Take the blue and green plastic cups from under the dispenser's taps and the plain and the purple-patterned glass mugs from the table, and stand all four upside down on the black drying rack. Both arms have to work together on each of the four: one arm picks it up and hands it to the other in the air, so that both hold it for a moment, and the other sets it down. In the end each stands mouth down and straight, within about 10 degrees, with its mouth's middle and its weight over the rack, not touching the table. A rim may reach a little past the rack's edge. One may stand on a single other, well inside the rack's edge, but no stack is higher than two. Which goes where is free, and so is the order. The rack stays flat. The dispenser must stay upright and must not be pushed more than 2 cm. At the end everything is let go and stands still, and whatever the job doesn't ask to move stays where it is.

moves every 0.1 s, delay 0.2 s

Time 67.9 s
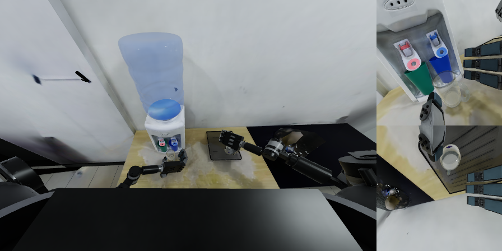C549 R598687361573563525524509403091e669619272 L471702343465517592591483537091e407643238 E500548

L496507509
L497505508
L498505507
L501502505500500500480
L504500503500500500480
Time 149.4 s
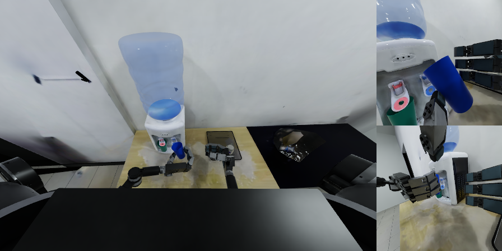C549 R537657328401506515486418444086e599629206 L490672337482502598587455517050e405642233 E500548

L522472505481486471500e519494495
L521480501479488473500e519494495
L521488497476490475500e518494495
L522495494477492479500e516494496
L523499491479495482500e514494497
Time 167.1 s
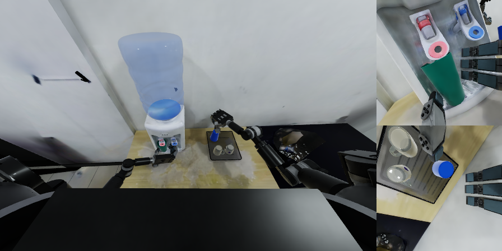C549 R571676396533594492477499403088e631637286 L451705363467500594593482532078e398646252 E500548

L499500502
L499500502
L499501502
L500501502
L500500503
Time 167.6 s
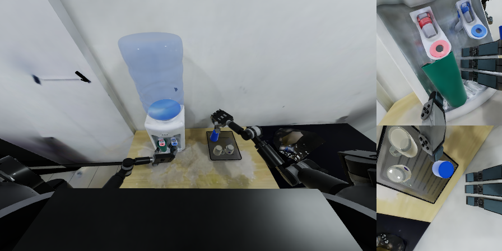C549 R571676396533594492477499403088e631637286 L450705364467500594593482532078e398646253 E500548

hold
hold
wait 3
L499500500500499501490
L499500501500499501490
L500501501500500500481
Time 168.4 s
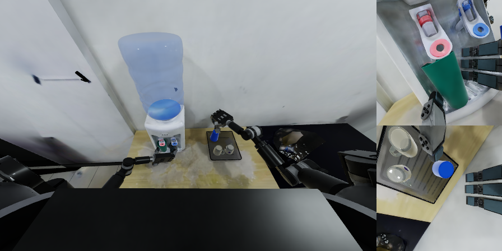C549 R571676396533594492477499403088e631637286 L450705365467500594593482533072e398646254 E500548

L500500501500500500478
hold
hold
hold
L500501498
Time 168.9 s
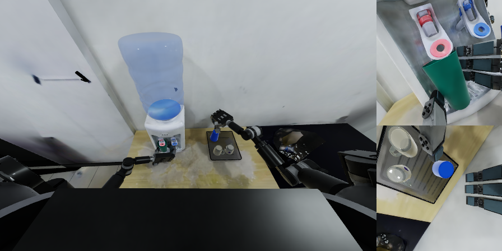C549 R571676396533594492477499403088e631637286 L450705365467500594593482533047e398646254 E500548

L500500497
L500500497
L500500497
L500500497
L501500497
L501500498
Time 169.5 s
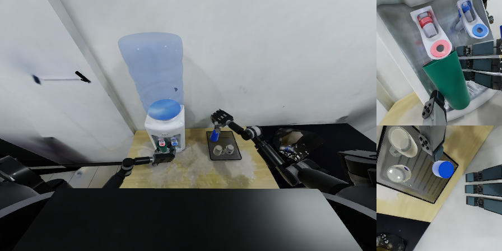C549 R571676396533594492477499403088e631637286 L450705364467500594593483533047e398646252 E500548

L500500498
L500500498
L501500498
L501500498
L500500498
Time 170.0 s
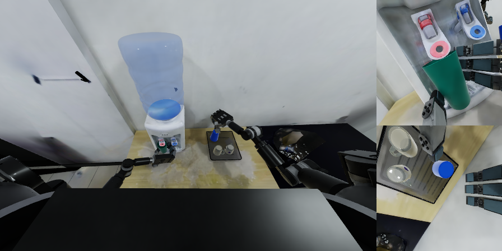C549 R571676396533594492477499403088e631637286 L450705363467500594593483533047e398646251 E500548

L500500497
L500500497
L500500498
L500500499
hold
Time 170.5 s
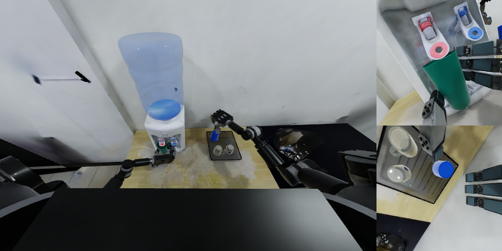C549 R571676396533594492477499403088e631637286 L450705362467500594593483533047e397645250 E500548

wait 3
L501499497494500500500
L501498493488500499500
L501497493488501499500
L501496493488501499500
L501498491494500500500
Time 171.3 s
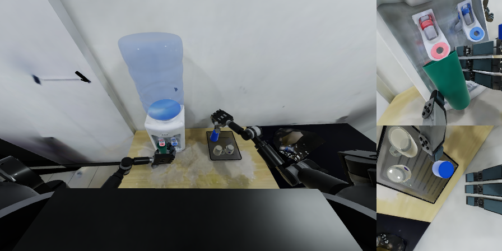C549 R571676396533594492477499403088e631637286 L450704360465509593592485536047e396646251 E500548

L502499488
L501501486499500500500
L501502485
L501501491
L501502490
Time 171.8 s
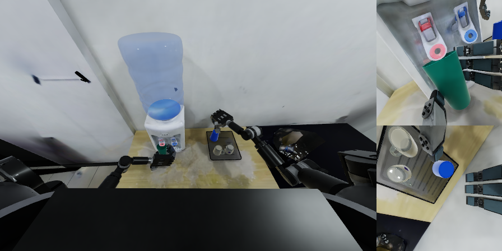C549 R571676396533594492477499403088e631637286 L451704354466519592593489536047e394645249 E500548

L501502487
L501502486
L502502486
L502502486
L501501488
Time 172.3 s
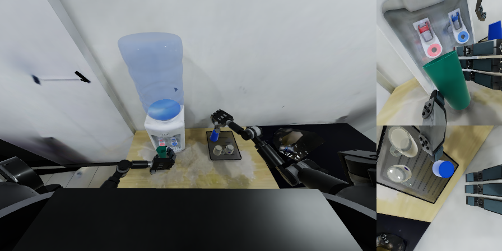C549 R571676396533594492477499403088e631637286 L451704347466520592593489536047e393645243 E500548

L501486486
L502472482
L502467482
L502468482
L501483489
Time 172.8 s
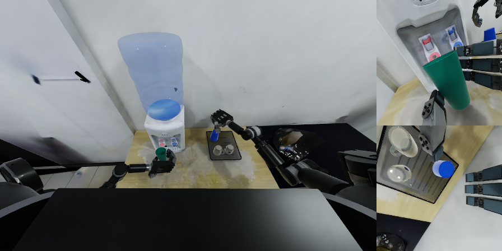C549 R571676396533594492477499403088e631637286 L453698340466520592592488537047e392643236 E500548

L500497497
hold
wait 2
R494502496499499502500e500501499
R476506485498498508500e498504492
R455510469497497517500e495509481
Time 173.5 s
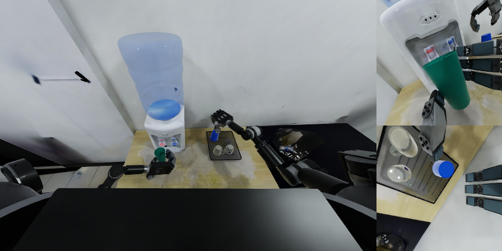C549 R571676396533594491477499403088e630637285 L453690335467520592593488536047e390642231 E500548

R437511452494497525500e492513471
R427507438491498532500e490514463
R427499429489499537500e490514454
R433489425487503541500e489512448
R443480425483507544500e489508442
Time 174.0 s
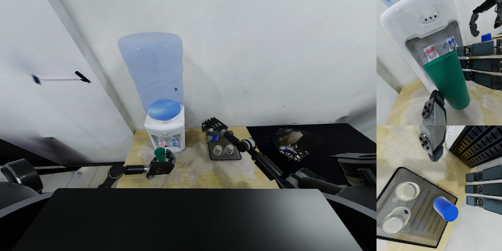C549 R542680373491598482485481403088e627642272 L453690335467520592593488536047e390642231 E500548

R461472433482510543500e489504440
R479473441482513539500e490499439
R497473453482517538500e492494442
R510478464482519534500e493490446
R520485474484518528500e494488454
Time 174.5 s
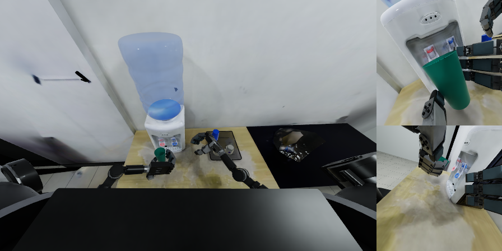C549 R520666338421552467499446416088e622644242 L453690335467520592593488536047e390642231 E500548

R523491480487516522500e495488461
R521496486490513515500e496490471
R513500491494508508500e498494483
R505501496498503503500e499498494
hold
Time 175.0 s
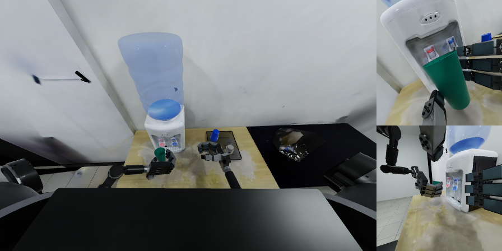C549 R529659326401507486505428431088e619639222 L453690335467520592593488536047e390642231 E500548

hold
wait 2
L507497499500500497500e502500500
L523489499499498490500e508500498
L542479498497495481500e515500497
L556469497496493474500e521499496
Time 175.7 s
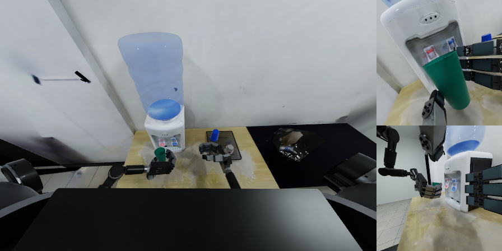C549 R530659326401505488505427432088e619638220 L455689335467522592592486537047e392641231 E500548

L562462497493491470500e526498495
L564457497490490468500e529497496
L559457498488489468500e530495496
L554462496485489470500e529494496
L547469495484491474500e526494497
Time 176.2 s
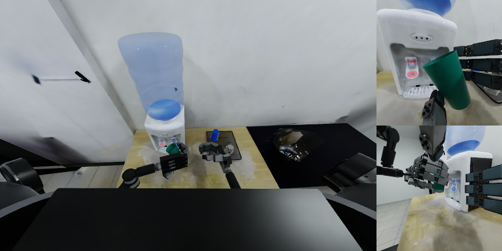C549 R530659326401505488505427431088e619638220 L483673333470546584571453551047e402640229 E500548

L539476494486493478500e522494498
L530483494488495484500e517495499
L519490495492498491500e510497500
L507496499497500497500e504499500
hold
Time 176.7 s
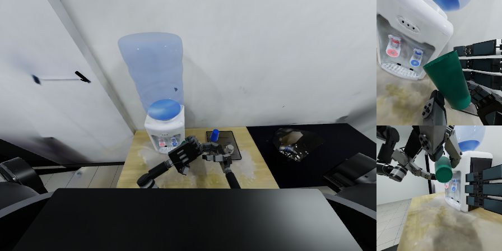C549 R530659326401505488505427431088e619638220 L506657330485576564538445574047e415637227 E500548

hold
hold
hold
R485502499e486502501
R456503496e462504503
R450501494e459503504
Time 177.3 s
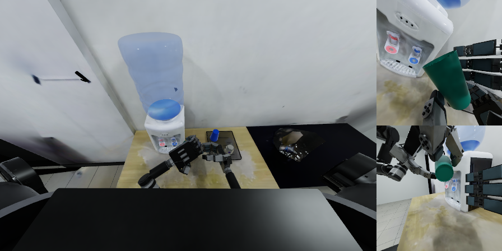C549 R529659326401505488504427431088e618638221 L508657330488578561536446576047e416637227 E500548

R474498497e479501502
R494499499
hold
hold
hold
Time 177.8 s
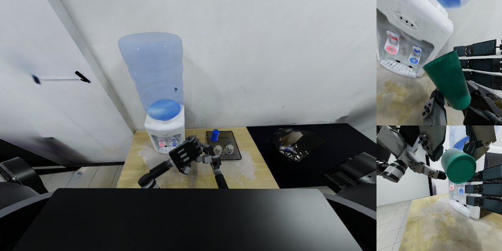C549 R514659324401504488506427432088e606639222 L508656330488578561536446576047e416637227 E500548

hold
R500501501500501500460
R500502502499501500460
R500502501499500500496
R500502501500500500493
R500502502500500500505
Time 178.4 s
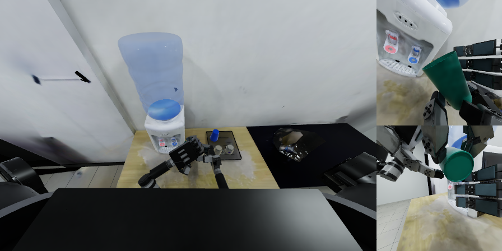C549 R515660325401505489504427432045e605639222 L509656329488578561537446576047e416637227 E500548

R499502502
hold
hold
hold
hold
